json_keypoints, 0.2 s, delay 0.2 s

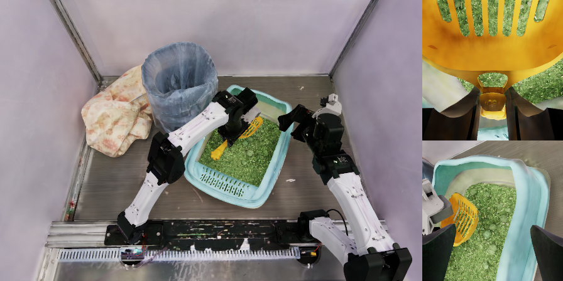R 320 -250 250, 93 9 -36, -9 -89 -44, 87. L 321 -41 118, 16 -15 -98, -73 -68 -1, 26. Camera -154 28 978, 49 0 -87, -1 -100 0
{"right": {"points": [208.5, -261.0, 293.1, 324.5, -202.5, 273.3, 315.2, -298.0, 225.9]}, "left": {"points": [302.5, -22.9, 234.9, 304.5, -56.3, 117.4, 337.8, -25.0, 118.0]}}

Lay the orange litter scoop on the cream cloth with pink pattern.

{"right": {"points": [208.5, -261.0, 293.2, 324.5, -202.5, 273.5, 315.3, -298.0, 226.1]}, "left": {"points": [261.1, 52.8, 311.2, 262.6, 31.9, 192.6, 277.1, 45.7, 192.0]}}
